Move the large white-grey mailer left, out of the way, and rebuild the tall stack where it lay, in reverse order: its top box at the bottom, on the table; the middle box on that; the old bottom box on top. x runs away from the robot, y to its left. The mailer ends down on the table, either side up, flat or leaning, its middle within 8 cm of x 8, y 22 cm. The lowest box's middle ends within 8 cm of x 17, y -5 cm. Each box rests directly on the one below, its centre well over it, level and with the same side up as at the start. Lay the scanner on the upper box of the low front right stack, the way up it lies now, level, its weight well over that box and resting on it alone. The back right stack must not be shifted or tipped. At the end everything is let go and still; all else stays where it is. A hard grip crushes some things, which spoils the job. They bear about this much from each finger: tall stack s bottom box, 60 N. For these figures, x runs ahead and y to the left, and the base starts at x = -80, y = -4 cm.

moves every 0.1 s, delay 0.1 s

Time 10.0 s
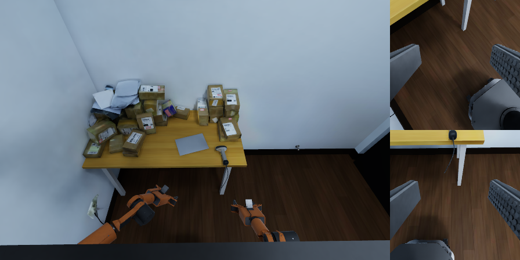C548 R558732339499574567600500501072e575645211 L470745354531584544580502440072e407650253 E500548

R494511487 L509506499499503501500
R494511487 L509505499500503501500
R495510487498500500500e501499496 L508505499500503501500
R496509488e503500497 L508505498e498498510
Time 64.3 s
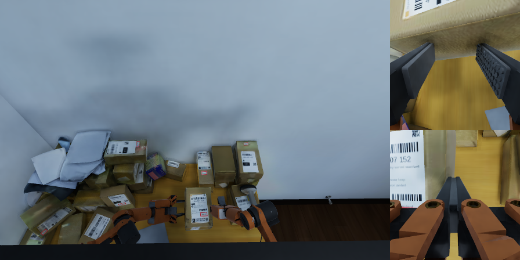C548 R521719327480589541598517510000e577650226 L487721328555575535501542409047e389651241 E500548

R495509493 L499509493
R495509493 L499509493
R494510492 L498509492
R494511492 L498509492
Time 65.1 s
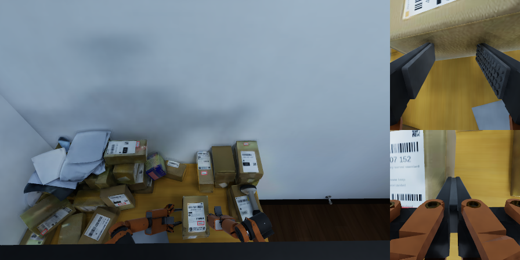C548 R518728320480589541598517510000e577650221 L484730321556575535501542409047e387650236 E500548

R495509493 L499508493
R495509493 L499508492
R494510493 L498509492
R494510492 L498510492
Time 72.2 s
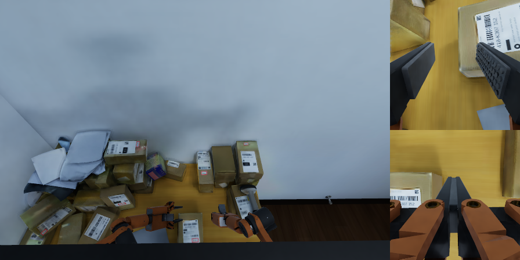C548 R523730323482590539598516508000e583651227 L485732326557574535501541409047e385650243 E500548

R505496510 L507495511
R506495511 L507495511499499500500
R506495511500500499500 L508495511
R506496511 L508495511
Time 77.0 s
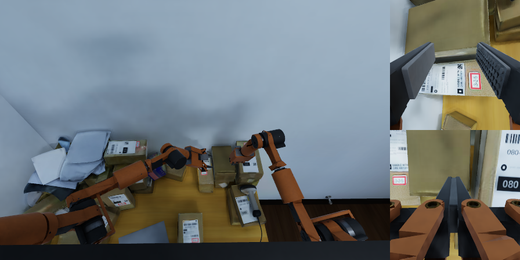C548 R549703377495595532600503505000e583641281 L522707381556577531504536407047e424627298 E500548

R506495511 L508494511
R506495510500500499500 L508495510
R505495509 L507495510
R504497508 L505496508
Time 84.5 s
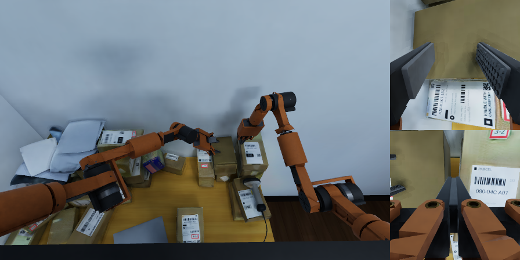C548 R552678390499596527600500503000e579625300 L527693394557576531504534406047e433606312 E500548

R496509504495502500500 L498502500
R497510504495503500500 L499501500
R496510505495503500500 L499501499
R497506503497501500500 L498502499
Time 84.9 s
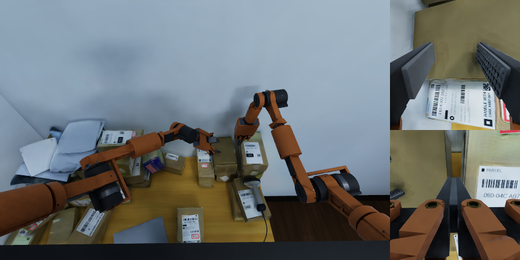C548 R551683391501598519600500499000e576621304 L527693394558576530504534406047e433605312 E500548

R499506502 L498502499
R501512501 L498502499
R502511500 L498502499
R502510500 L499501499
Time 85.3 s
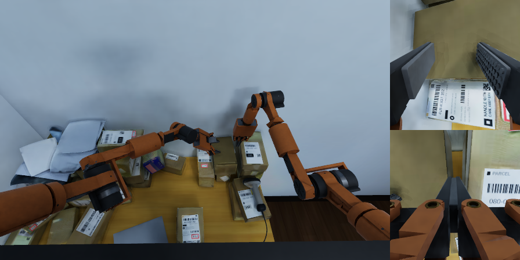C548 R550687392501598518600500499000e575619306 L527693394558576531504534406047e433605312 E500548

R502511500 L498501499
R502510500 L498502499
R502510501 L498502500
R502513500e496502497 L499502499
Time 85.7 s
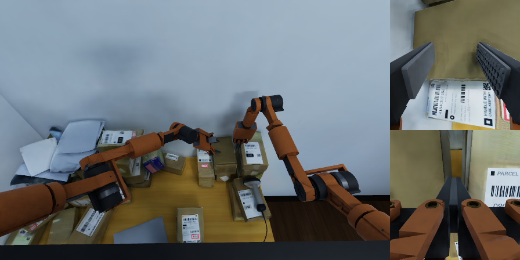C548 R551691392500598518600500498000e575620305 L527693394557576531504534406047e433606312 E500548

R501510500e495502497 L499502499e501504497
R500509500 L498502500
R500511500 L498502499
R500512500 L498501499
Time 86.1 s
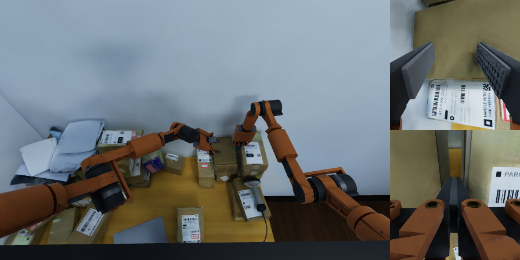C548 R552696393501598518600500498000e575621304 L527693394558576530504534406047e433606311 E500548

R500512500 L498502499
R498506500 L496497499
R495500500 L494491500
R496499500 L490497500
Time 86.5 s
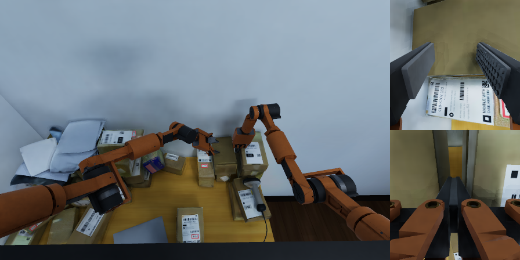C548 R551700392501598518600500498000e574621304 L526693393557577530504534406047e431608311 E500548

L487504500500498500500
L489505499
L490507499501499500500
L490508500500498500500
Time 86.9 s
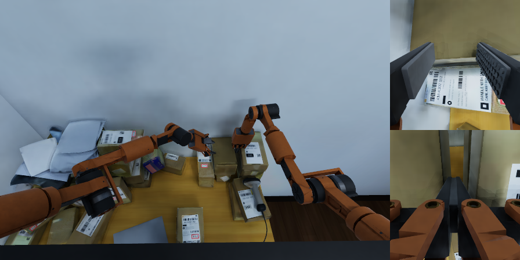C548 R551700392501598518600500498000e574621304 L521694393556577531505534406047e426611310 E500548

L489509499500498500500
L494505499e497509493
L497508500e505504495
L500511500
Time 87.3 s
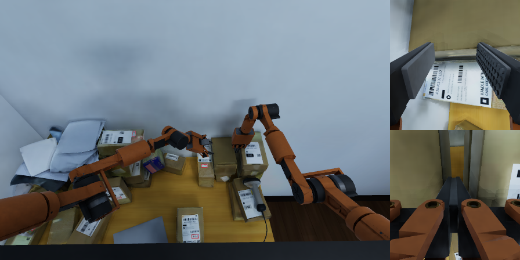C548 R551700392501598518600500499000e574621304 L519695393557576533508534406047e423614308 E500548

L500500500500500500500 B500500500
R500500500 L500500500 B500500500
L502498499
hold
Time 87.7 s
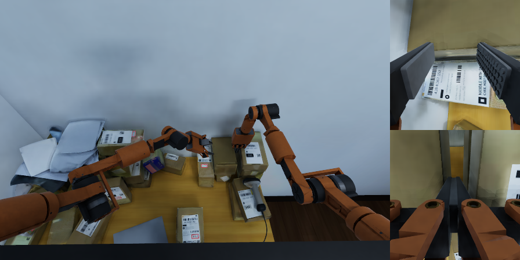C548 R551700392501598518600500499000e574621304 L519696392556576533508534406047e423615308 E500548

hold
hold
L494500501
L489501501500501502500
L489501501
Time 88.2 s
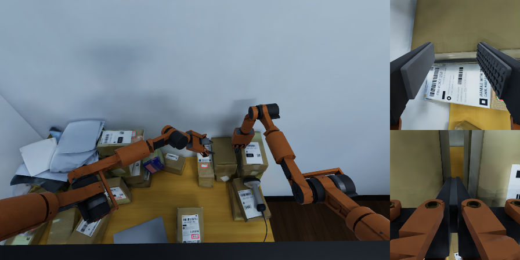C548 R551700392501598518600500499000e574621304 L519694393557575533508535407047e422615308 E500548

L496504500
L500508500
L501508500
L502506500
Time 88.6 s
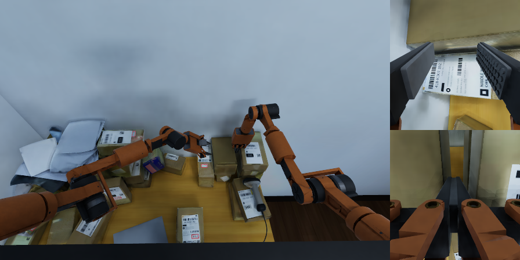C548 R551700392501598518600500499000e574621304 L516697393555577532507535406047e421615308 E500548

L501505499
L501505500
L501505500
L501504500
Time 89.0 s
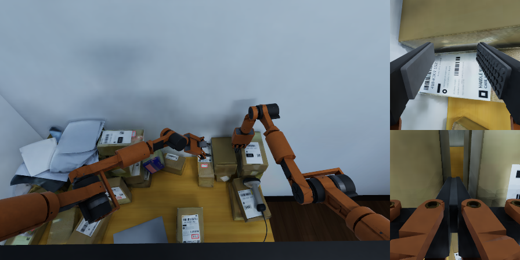C548 R551700392501598518600500499000e574621304 L516700393555577532507535406047e423615308 E500548

L501504500
L501504500
L501502500
L501502500
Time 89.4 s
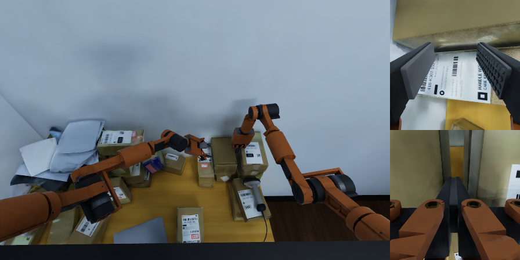C548 R551700392501598518600500499000e574621304 L516702393555577532507534406047e425614308 E500548

L501503500
L500504500
L500504500
L501504500
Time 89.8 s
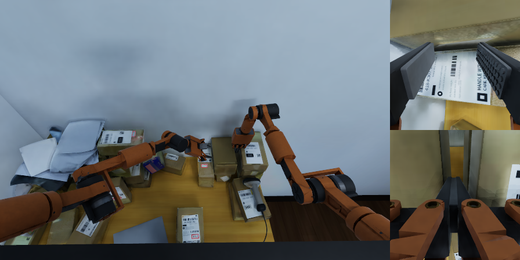C548 R551700392501598518600500499000e574621304 L516704393555577532507535406047e426614308 E500548

L501504500
L501504500
hold
hold
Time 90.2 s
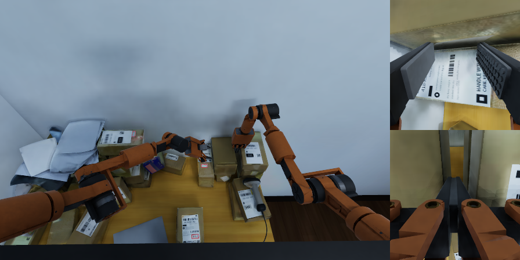C548 R551700392501598518600500499000e574621304 L517706393555577532507534406047e428613308 E500548

hold
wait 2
L502499500
L504499500
L505499500
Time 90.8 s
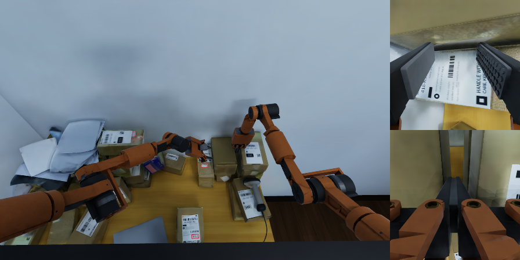C548 R551700392501598518600500499000e574621304 L517706393555577532507534406047e429612308 E500548

R500499500 L505499500
L505499500
R498499500 L505499500
R497499500 L505498500
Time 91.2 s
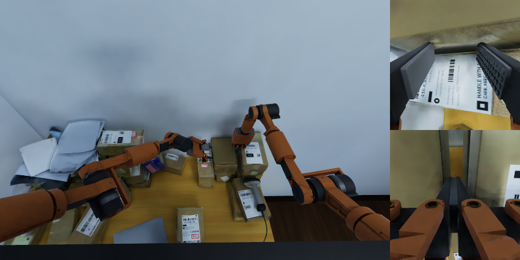C548 R551700392501598518600499499000e574621304 L519706393555577532506535406047e431611309 E500548

R497499499 L505498500
R497499500 L504498501e508490504
R498497500 L503496500e501494503
R498494499 L502493500
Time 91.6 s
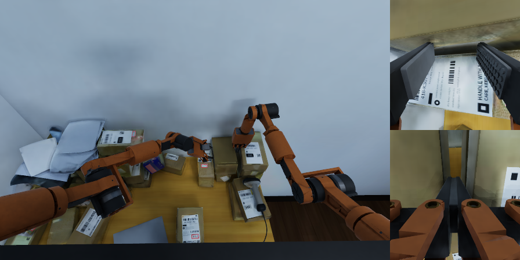C548 R551700393502598518600498499000e574621304 L519706393554578532506535406047e433608310 E500548

R498496499 L501495500
R498499500 L502497501
L503498500e505498499
R498499500 L502498500
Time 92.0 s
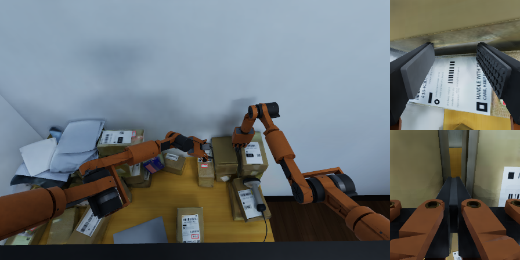C548 R551699393502598518600498499000e574621304 L519706393554578532506534406047e432609310 E500548

R498499499 L502498500
R498500499 L502498500
R498500500 L502498500
R498499500 L502498500
R498499500 L502498501
R498499499 L502498501
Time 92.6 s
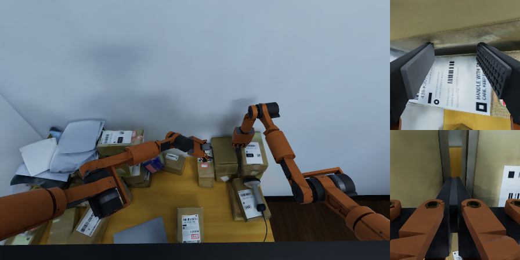C548 R551699392502598518600498499000e574621304 L519706393554578532506534406047e432609309 E500548

R498499500 L502497500
R498500500 L502497500
R498499499 L502498500
R498499499 L502498500
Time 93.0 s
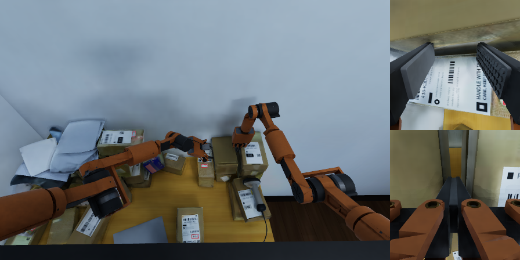C548 R551699393502598518600498499000e574621304 L519706393554578532506534406047e432609309 E500548

R498500500 L502498501
R498500500 L502498501
R498499499 L502498500
R498499500 L502498500
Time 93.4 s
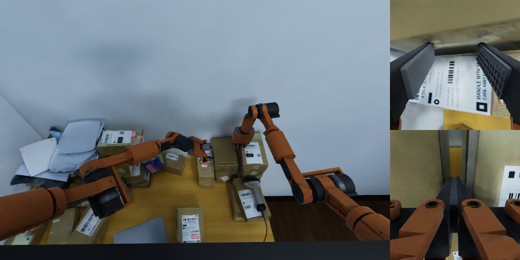C548 R551699392502598518600498499000e574621304 L519706393554578532506534406047e432609309 E500548

R498500500 L502498500
R498499500 L502497500
R498495499 L502494501
R499492499 L501491501e495501500
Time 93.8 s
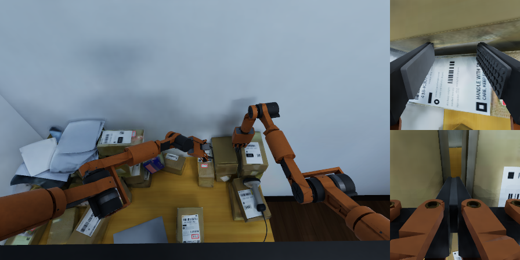C548 R551699393502598518600498499000e574621304 L519705393554578532506534406047e431610309 E500548

R499489499 L501487500
R498487499 L501485499
R497486499 L501485499
R498491499 L501490500
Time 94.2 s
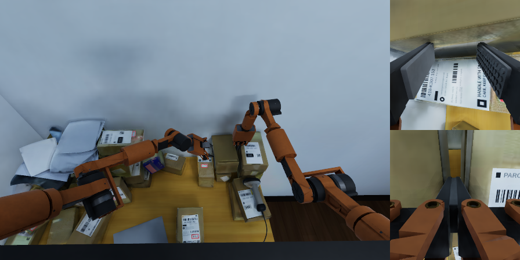C548 R551695393502598519600498499000e574621304 L519701392554578532506534406047e427612310 E500548

R498491499 L501490500
R498487498 L502486499e498505496
R498486499 L501485499e498506496
R498486499 L502485498
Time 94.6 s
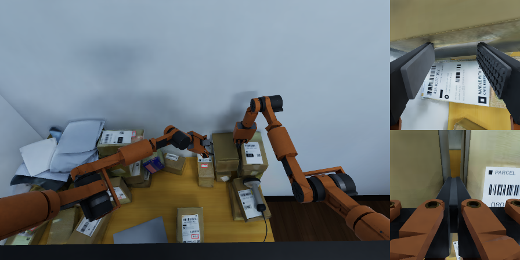C548 R551690392502598518600498499000e574621304 L519696392554578532506534406047e424613309 E500548

R498491499 L502490499
R497492497 L500490499
R496488496 L500487496
R496487495 L500486496
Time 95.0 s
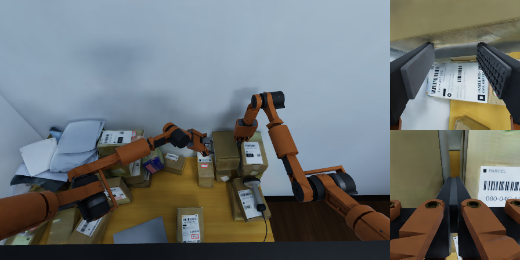C548 R551685391502598519600498499000e574620305 L519691391554578532506534406047e422615309 E500548

R497491496 L500490497
R495496493 L498495494
R492499489 L496497489
R491500487 L494498488500501500500e493514489
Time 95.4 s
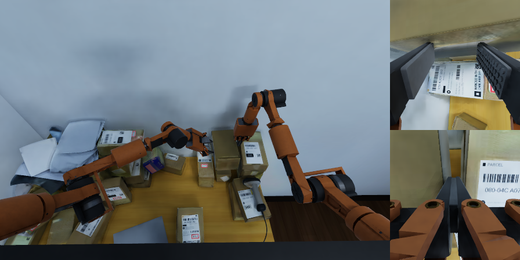C548 R550682389502598519600499499000e573621303 L518688389554578532506534406047e418617307 E500548

R491500487 L494499488e495514488
R491500487 L496498488
R493500489 L496498490
R493500490500501501500 L496498490
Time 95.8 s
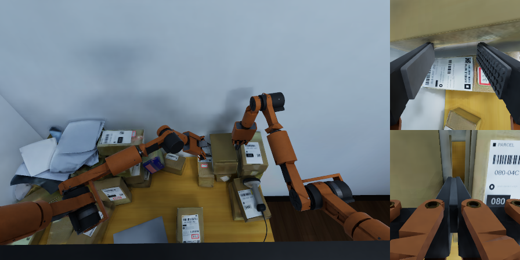C548 R547682383501598518600499498000e572624300 L515688384554578531505535406047e414622303 E500548

R492500488 L495498488
R491500487 L495499488
R491500487 L495499488e497511488
R491500487 L495499488e498511487
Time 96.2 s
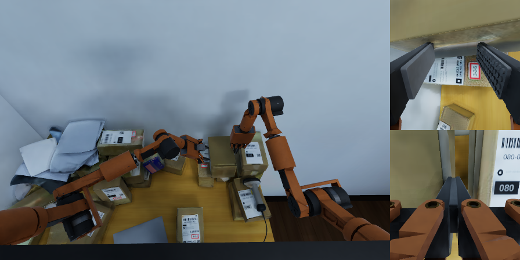C548 R544682378501598518600499497000e571627296 L512688379554578532505535406047e410626300 E500548

R491501487 L495499487499499500500
R491501487 L495498488
R493500490500500502500 L497498491
R493500490 L497499490
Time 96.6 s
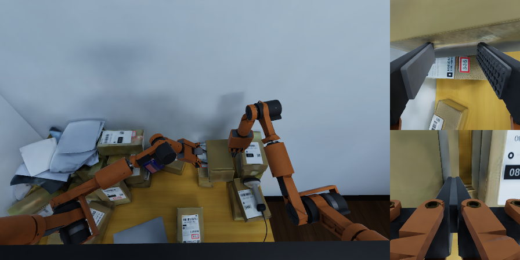C548 R542682373501598518600499497000e569630293 L509688374553579531505534406047e408630295 E500548

R492500488 L496499488e498510487
R491500487 L495499488500500500500e499510486
R491500487 L495498488
R491500487 L495498488
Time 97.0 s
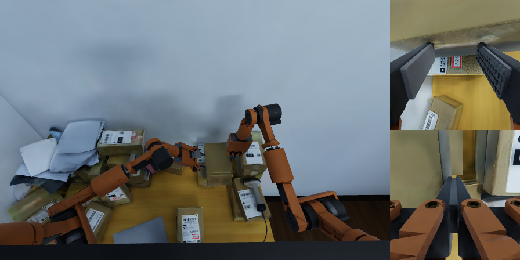C548 R539682368500598518600500497000e569632290 L507688369553579531504534406047e406634291 E500548

R491500487 L495498488
R491500487e503504496 L495499487
R493500490e505503498 L497499490e501508488
R493500490 L497498490e502508487
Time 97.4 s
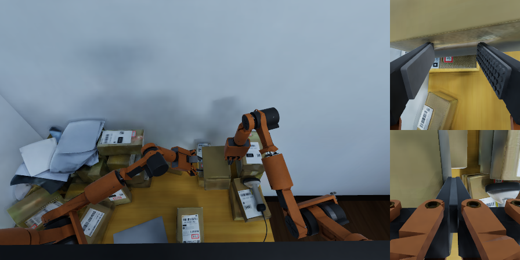C548 R536683364500598518600500497000e568634287 L504688364553579531504535406047e403636288 E500548

R492500488 L496498488
R491500487 L495499488500500500500
R491500487499500501500 L495498488
R492500487 L495498488
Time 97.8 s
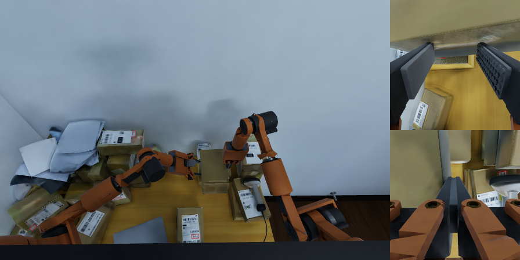C548 R534683358500598518600501497000e568636284 L501688359552579531504535406047e402639282 E500548

R491500488 L496498487e501508485
R491500487 L495499487e502508484
R493500490e505503496 L497499490
R492500490500501501500e506503497 L497498491
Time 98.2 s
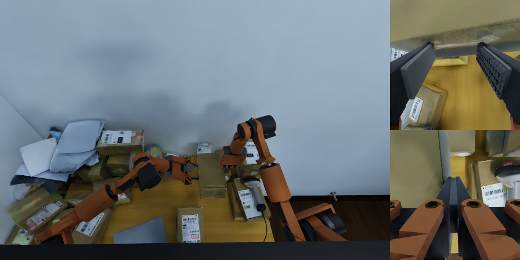C548 R531683354500598517600501497000e566637281 L499688354552579531504535406047e401642277 E500548

R492500488 L496498489
R492500487 L495499487499500500500
R491500487 L495499487e501506486
R491500488500500501500 L495498488e502506484
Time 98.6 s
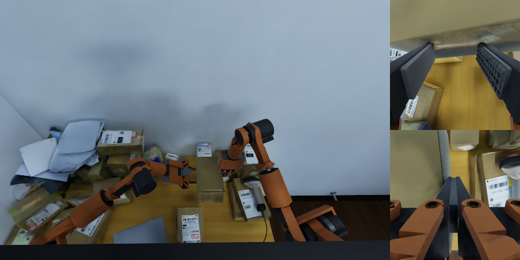C548 R529683349499598517600501496000e567638279 L496688350552580531503534406047e398643274 E500548

R491500487 L496498487
R491500487e504503495 L496498488
R493500490e506502498 L497499490
R493500490 L497500490
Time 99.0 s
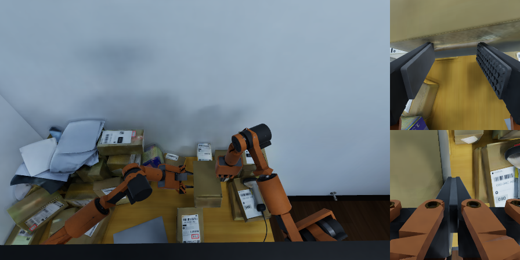C548 R526683343499598518600502496000e567640276 L493689344552580531503534406047e397646267 E500548

R492501488 L496500489
R491502487 L496500488e500504485
R491502487500500502500 L496500487e501505484
R492502487e503503494 L496500487
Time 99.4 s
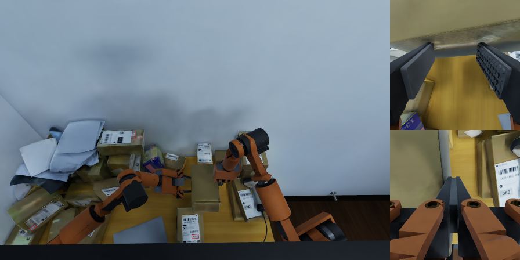C548 R523684339499598518600502496000e567641273 L491689339552580531503534406047e396648262 E500548

R491502488e503502496 L496500488500500500500
R491501488 L496501487
R493501490 L497500490
R493502490 L497501490
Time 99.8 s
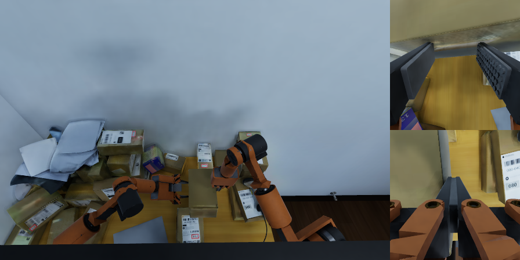C548 R520685334498598518600503496000e567643270 L488690335551580531502535406047e394649257 E500548

R492503489 L497502489
R492503488e503502496 L497502488e500503483
R492503488e504502497 L496502488e500503483
R493504488 L497502487
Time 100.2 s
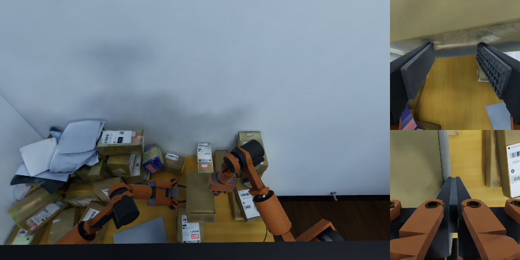C548 R518687329498598518600503496000e567644268 L486692330551580531502535406047e392650252 E500548

R492504487 L497503487
R492503487 L496503488
R493502490 L497501490
R493503491 L498501490
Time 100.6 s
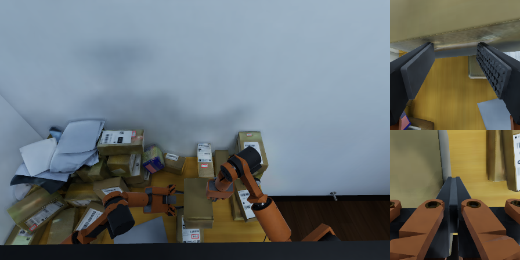C548 R516689324498598518600503496000e567645264 L483693325551580531502535406047e390650246 E500548

R492504489e503501498 L497502489
R492504488e504501498 L496503488
R492503488 L496503488
R492503488 L497503487
